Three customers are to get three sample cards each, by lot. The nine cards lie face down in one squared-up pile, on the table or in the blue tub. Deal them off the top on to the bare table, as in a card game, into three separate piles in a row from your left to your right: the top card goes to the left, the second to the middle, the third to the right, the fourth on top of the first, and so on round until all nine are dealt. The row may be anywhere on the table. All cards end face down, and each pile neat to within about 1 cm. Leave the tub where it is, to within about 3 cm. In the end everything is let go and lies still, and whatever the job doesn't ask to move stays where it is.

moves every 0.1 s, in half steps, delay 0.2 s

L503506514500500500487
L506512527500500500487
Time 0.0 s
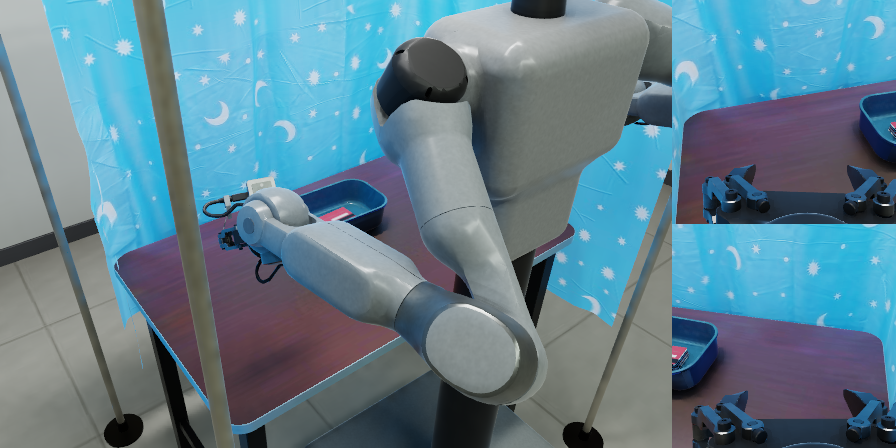C534 R589657571437555555564498576090e690593461 L462661480471559575593498537089e542618360

L511522553500500500491
L515532572e441530510
L524540597502504498500e420542520
L530550606500506498500
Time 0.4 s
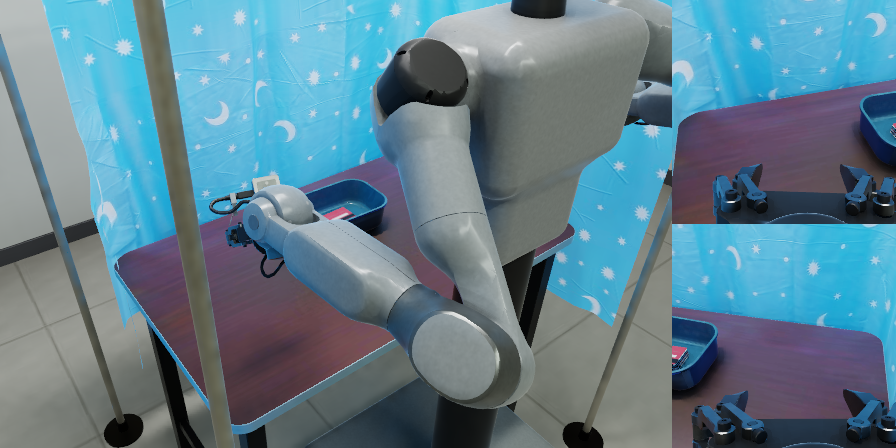C534 R589657571437555555564498576090e690593461 L463664488470559575592499538077e538623363

L534548614498508500500
L538546615496510499500e360534543
L542542614492516500500e288492540
L547548607486524503500
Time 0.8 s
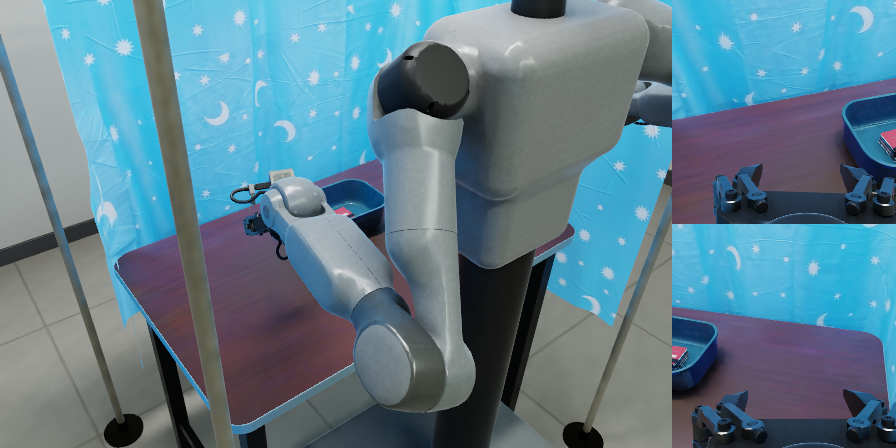C534 R589657571437555555564498576090e690593461 L468673509472560575594499535077e520632371

L550544606481534506500
L552542604477542507500e272434643
L544536593471550510500e290398670
L544532587468556511500e322374698
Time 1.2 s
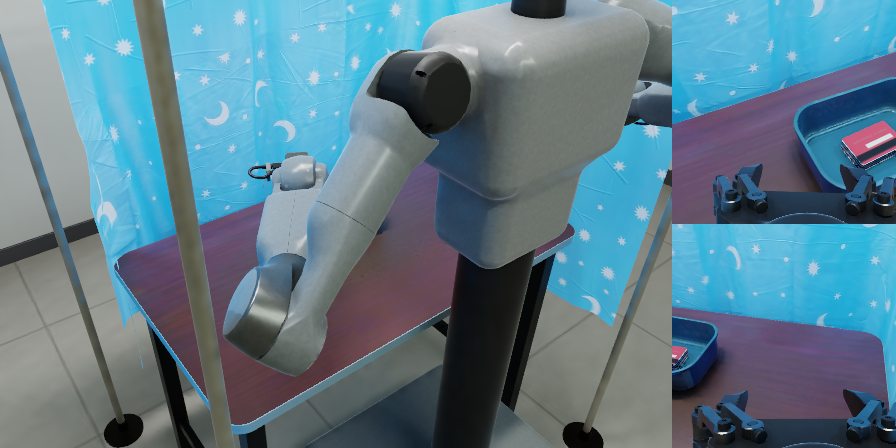C534 R589657571437555555564498576090e690593461 L481682533488568572599504513077e474626391

L536526576464562514500e350346715
L531526569459568517500e378308740
L518522560457572519500e418304746
L505520552453574522500e460310743
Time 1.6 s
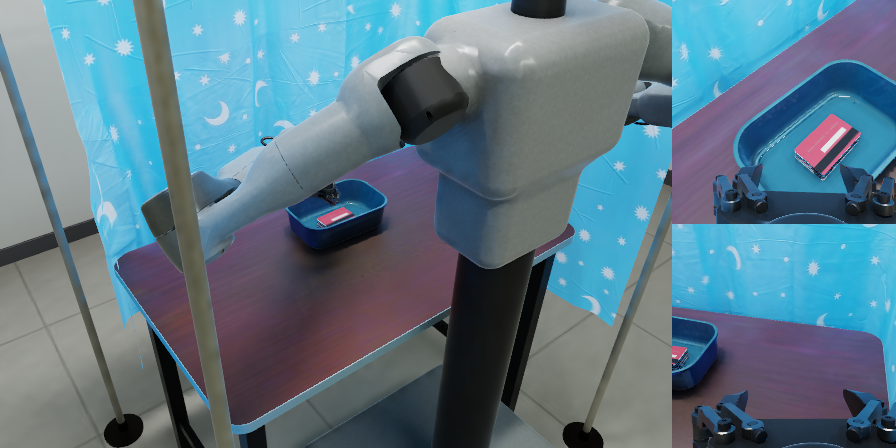C534 R589657571437555555564498576090e690593461 L492687545507578562598505483077e449610419

L482512542462562522500e496346699
L469502537475540519500e520400635
L489510515486522509500
L498506511493514504500
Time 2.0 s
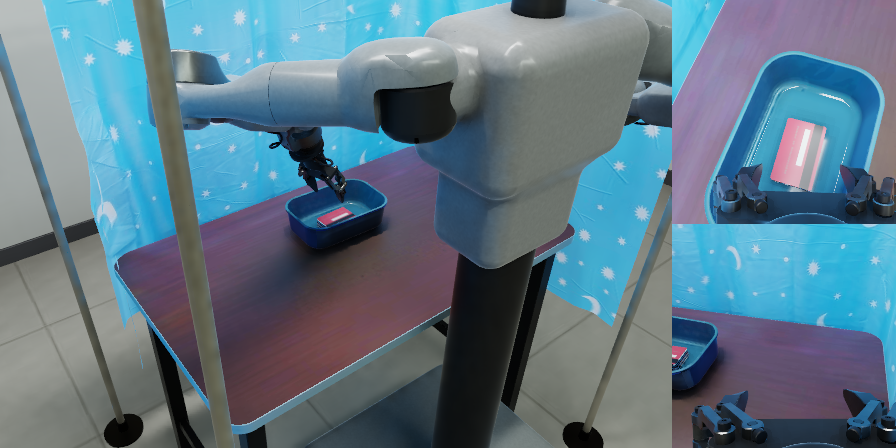C534 R589657571437555555564498576090e690593461 L497690552522593531579502438077e442582459

L496504503496506501500e510474527
L495500503e506478517
L492500502
hold
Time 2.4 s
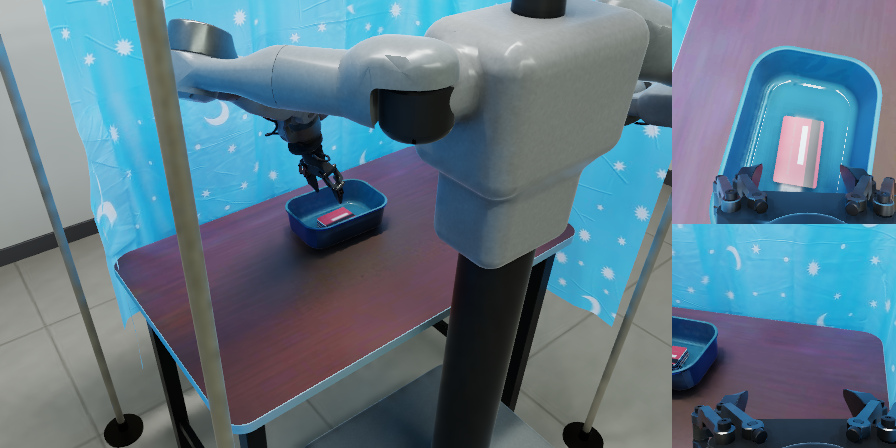C534 R589657571437555555564498576090e690593461 L498690553523594527574501433077e445576467

hold
hold
L507510505500504500500
L514520507500510500500
L525550511498514500500e525504552
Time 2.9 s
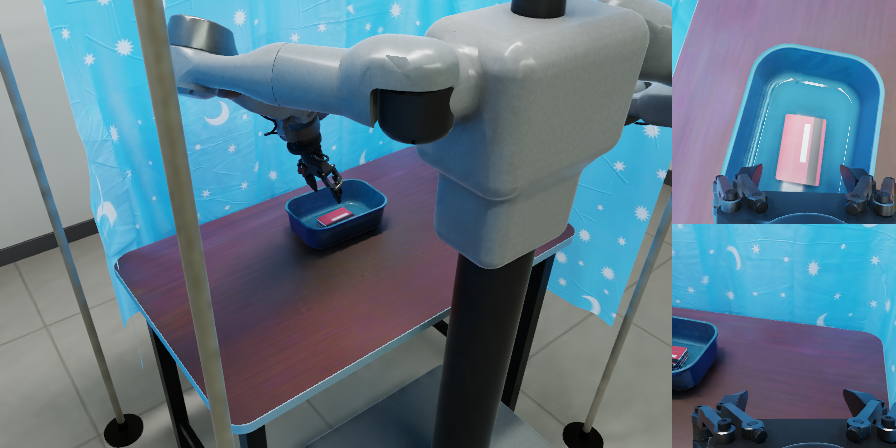C534 R589657571437555555564498576090e690593461 L497691554522594527574502432077e446575470

L531576514498514500500e534518565
L520574508498514502500
L504562501498512502500
L500538498498506500500
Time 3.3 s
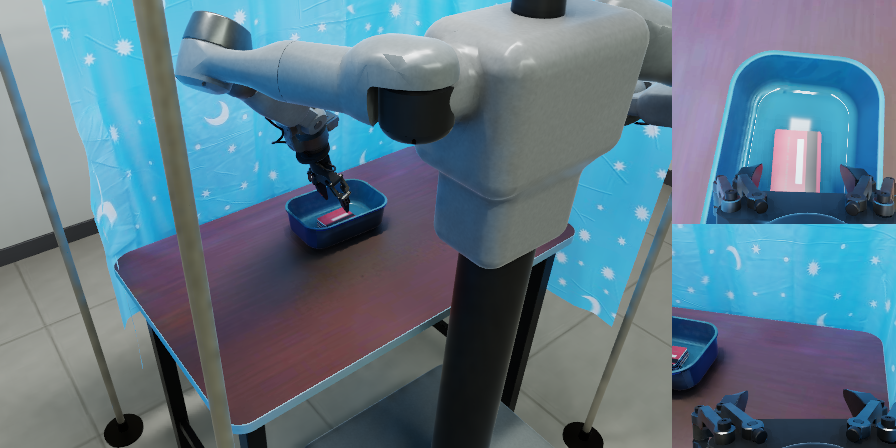C534 R589657571437555555564498576090e690593461 L503700556525594524567502426077e450577477

L500520498
L500508498e506494509
L502504498e506490509
hold
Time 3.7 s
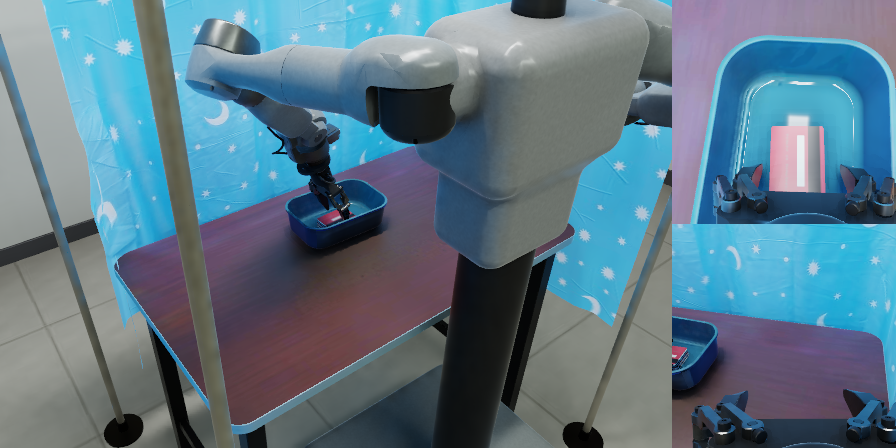C534 R589657571437555555564498576090e690593461 L503707556525594523564502423077e452580480

hold
hold
hold
L500500500500500500469
L500500500500500500469
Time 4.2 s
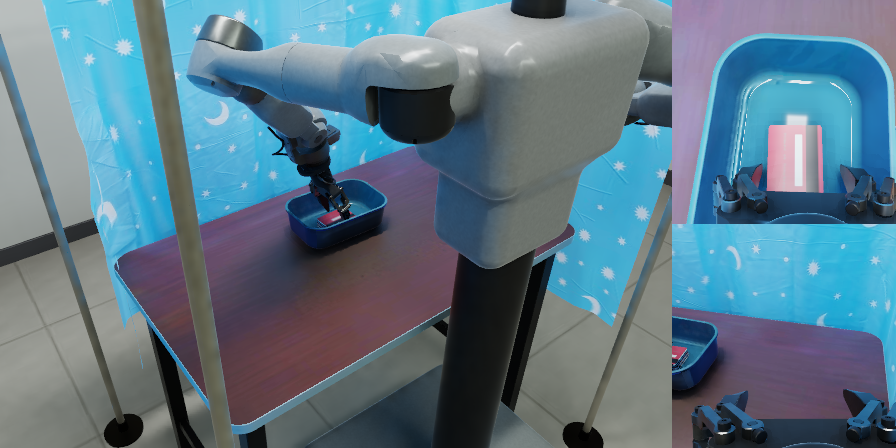C534 R589657571437555555564498576090e690593461 L503708556525594523564501423077e453579481

L500500500500500500478
L500500500500500500493
L500500500500500500493
L500500500500500500493
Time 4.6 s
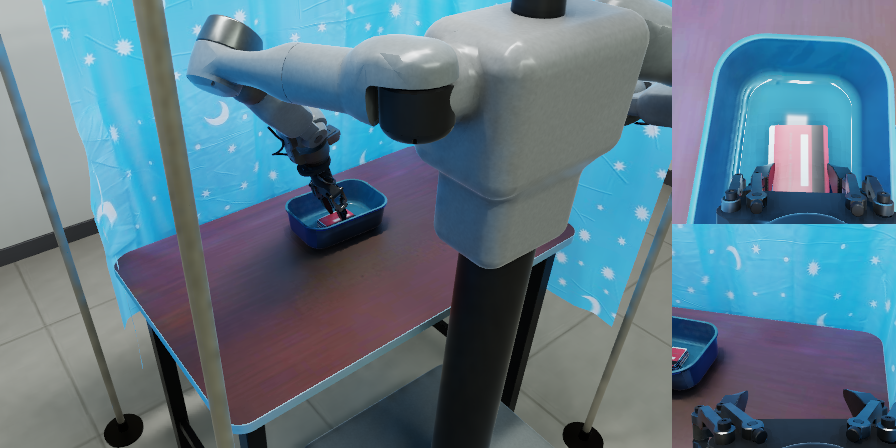C534 R589657571437555555564498576090e690593461 L503708556525594523564501423053e453579481

L500488500
L500476500
L502448489
L504426479
L505428446
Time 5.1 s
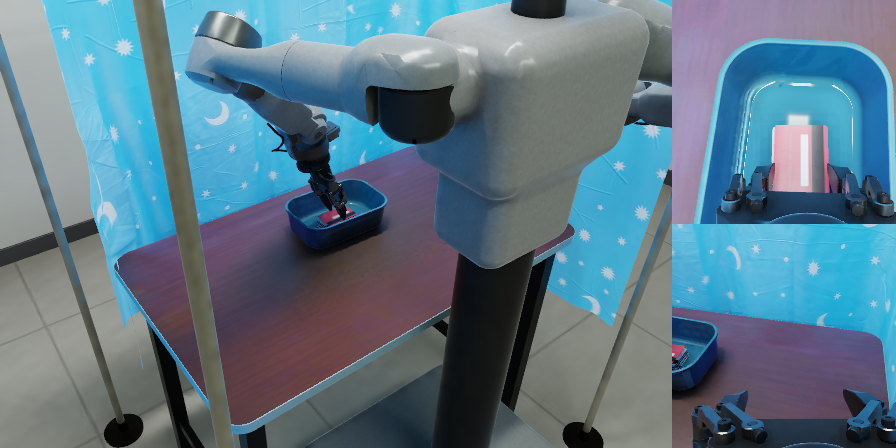C534 R589657571437555555564498576090e690593461 L503704556525594523564502423053e452577480

L509442412e468436435
L511470385e469450427
L511490377
L510506371
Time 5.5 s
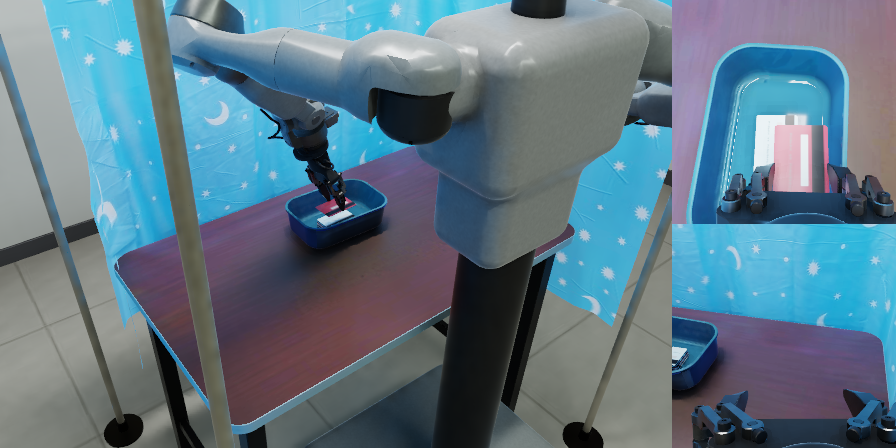C534 R589657571437555555564498576090e690593461 L502692544524594524565502424053e446567470

L511510375
L511530385
L511552396e489512457
L512576420e496530491
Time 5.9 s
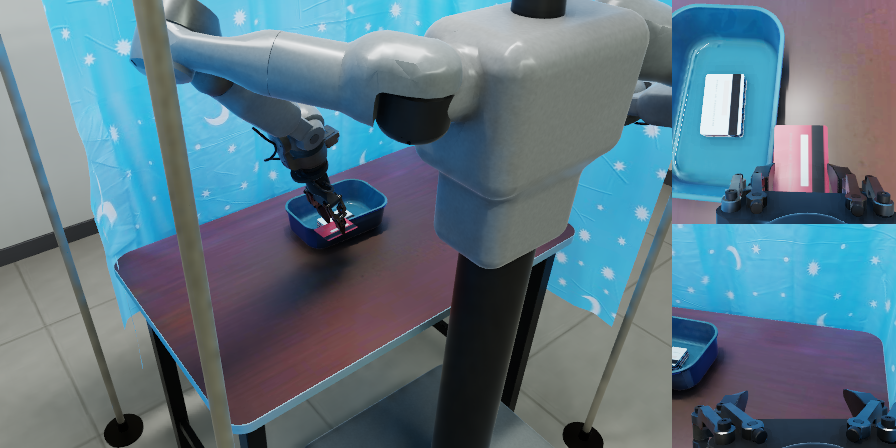C534 R589657571437555555564498576090e690593461 L502693521524594524564503423053e441564454

L509588443
L504576469
L499560484
L499536496
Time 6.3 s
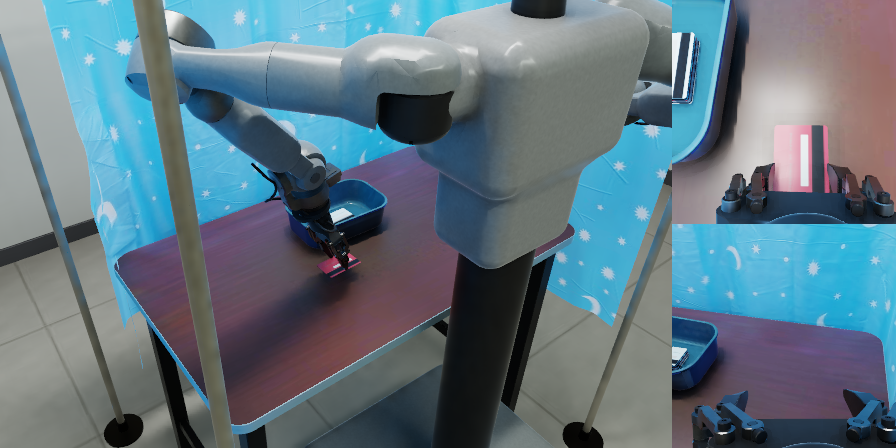C534 R589657571437555555564498576090e690593461 L504707507525594523564502423053e440570451

L499520496
L500508498
hold
hold
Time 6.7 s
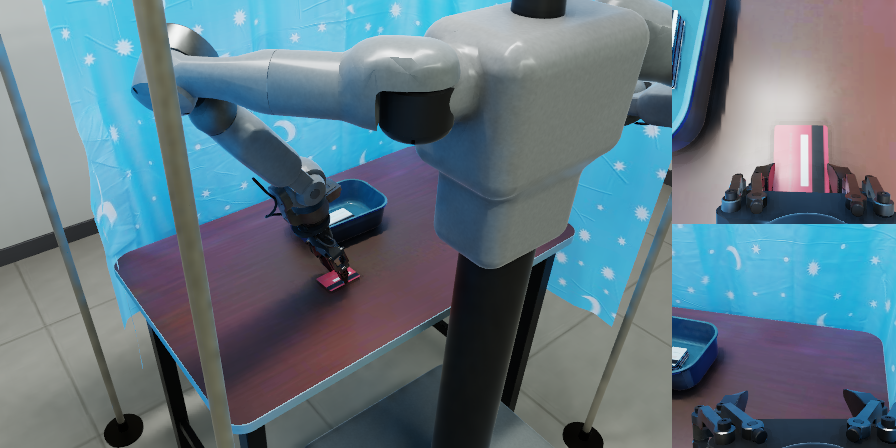C534 R589657571437555555564498576090e690593461 L503714506525594523564502423053e440575453

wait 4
L500498500500500500523
L500498500500500500523
L500488500500500500517
L500476502500500500505
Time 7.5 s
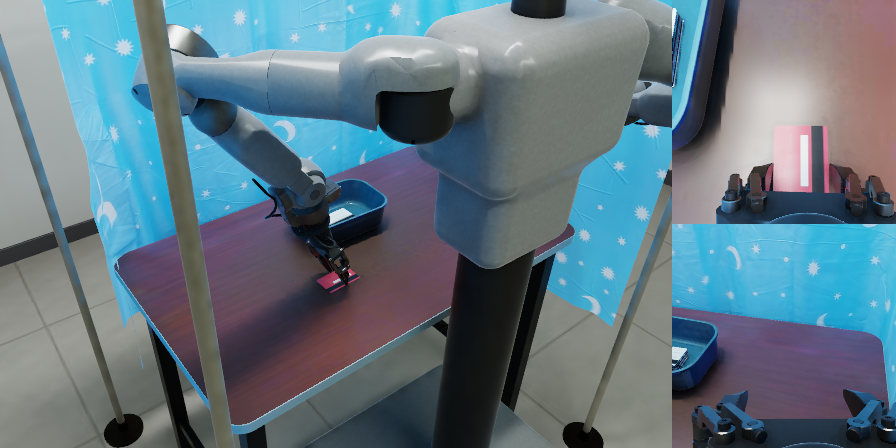C534 R589657571437555555564498576090e690593461 L503714506525594523564501423064e440574453

L502448508
L503424514
L503412546
L502412571
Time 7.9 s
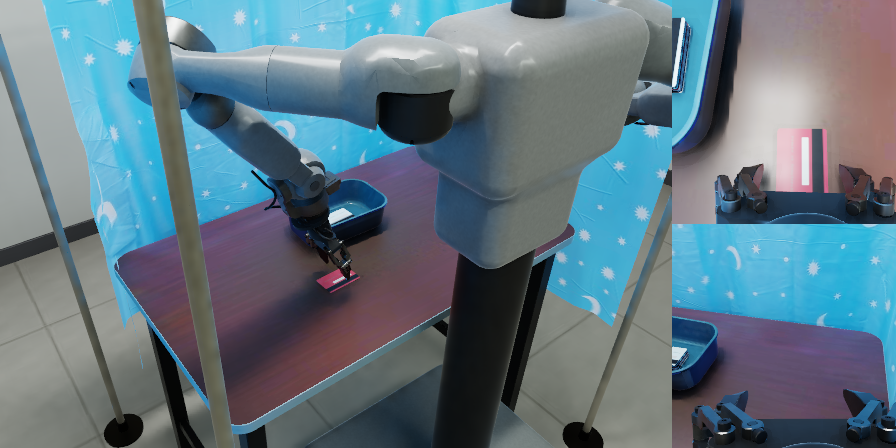C534 R589657571437555555564498576090e690593461 L503705507525594522564501423075e440569452

L500436598
L497462613
L494484620e530488588
L492494620e535494589
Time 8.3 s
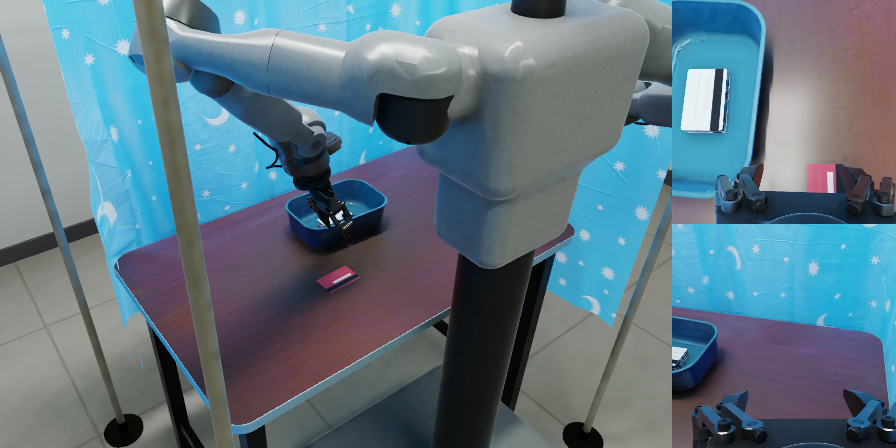C534 R589657571437555555564498576090e690593461 L504693521526594522564501423075e442563457

L490506619
L492516618
L494546589
L493572565
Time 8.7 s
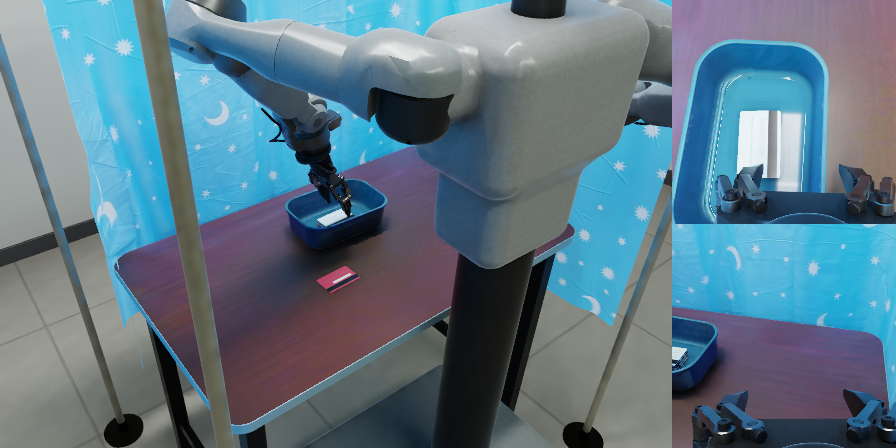C534 R589657571437555555564498576090e690593461 L504693545525594522563501423075e449563474

L493572528
L494556511
L495532503
L498518500
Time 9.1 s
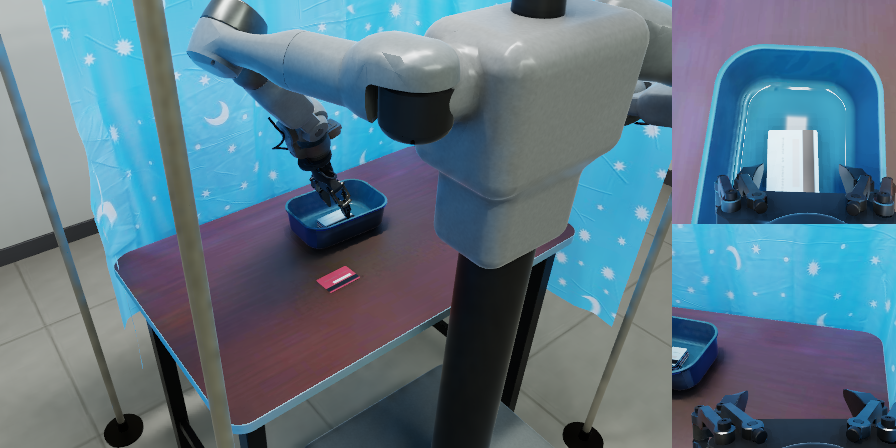C534 R589657571437555555564498576090e690593461 L503705556525594523564501423075e454573484

L498506502
hold
hold
hold
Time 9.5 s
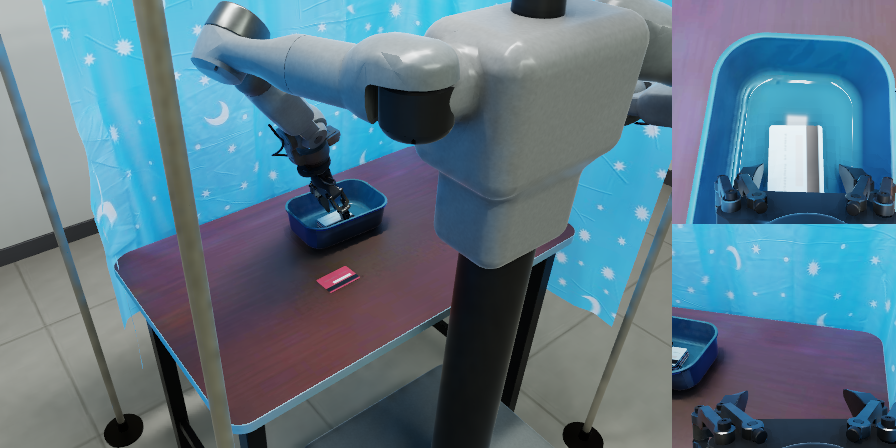C534 R589657571437555555564498576090e690593461 L503708556525594523564501423075e455575485

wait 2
L500500500500500500471
L500500500500500500471
L500500500500500500480
L500500500500500500494
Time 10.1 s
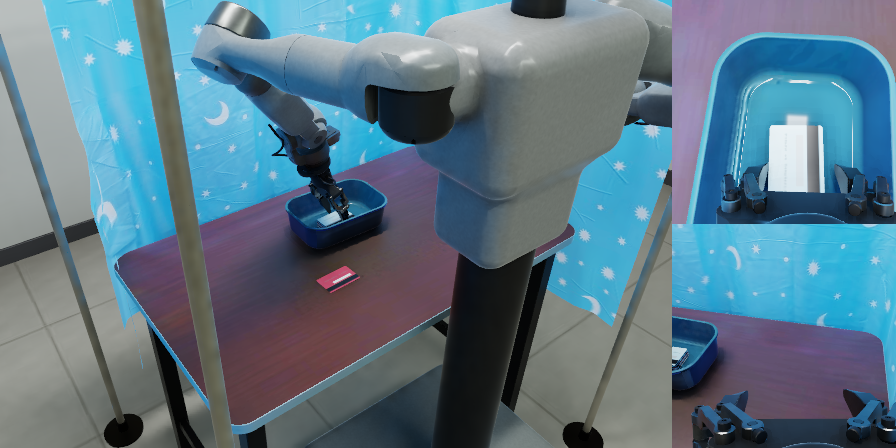C534 R589657571437555555564498576090e690593461 L503708556525594523564501423060e455575485

L500500500500500500494
L500500500500500500494
L500488500500500500504
L500474500
L507442493
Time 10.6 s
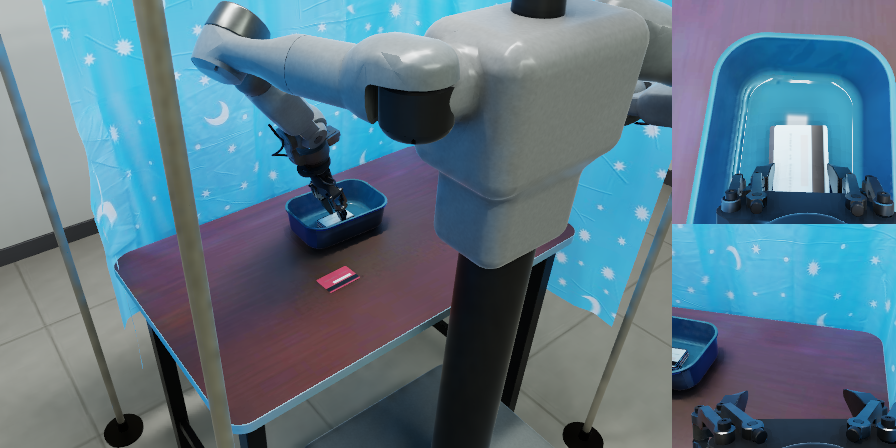C534 R589657571437555555564498576090e690593461 L503708556525594523564501423053e455574485

L513416483
L538418455
L558434427
L579470398
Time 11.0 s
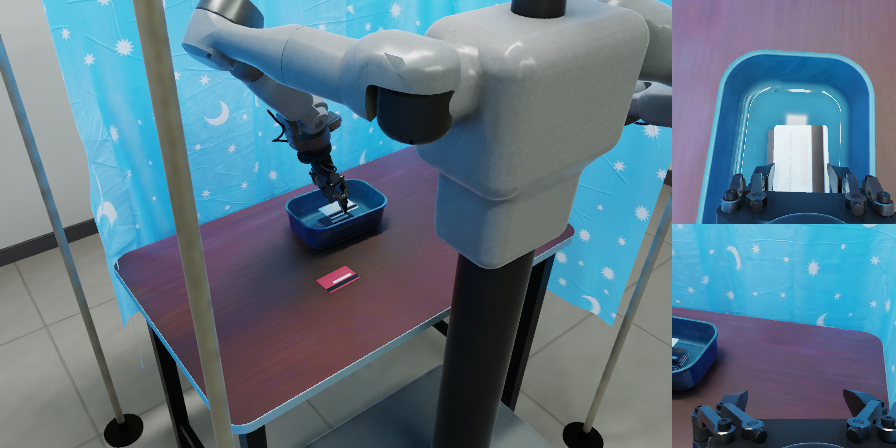C534 R589657571437555555564498576090e690593461 L504697554524594523564502424053e453568481

L584490395
L581526396e494510489
L577550400e502526508
L553578422
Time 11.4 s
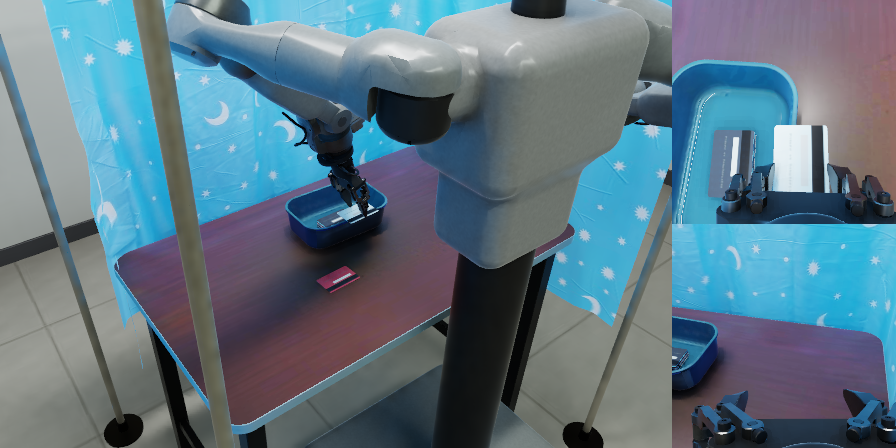C534 R589657571437555555564498576090e690593461 L517692537524594524565503424053e448565474

L538592445
L517580474
L506562489
L498534500e515508525
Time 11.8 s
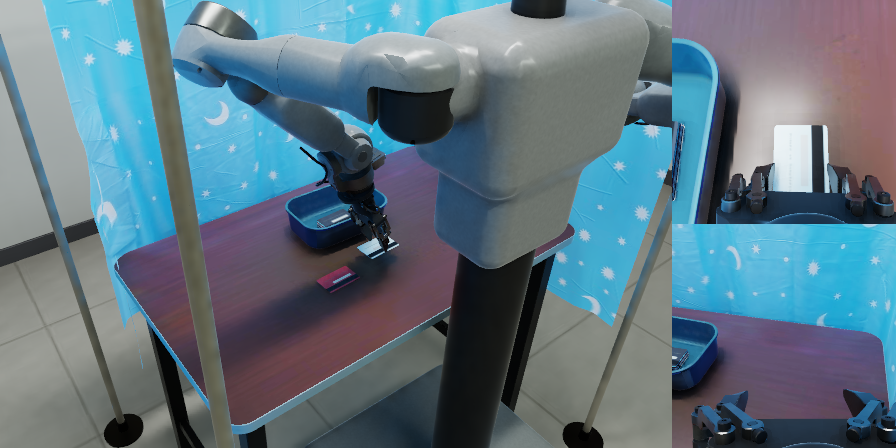C534 R589657571437555555564498576090e690593461 L527707523525594523564502423053e450574477

L498520498e515492523
L494506501
L496500501
hold
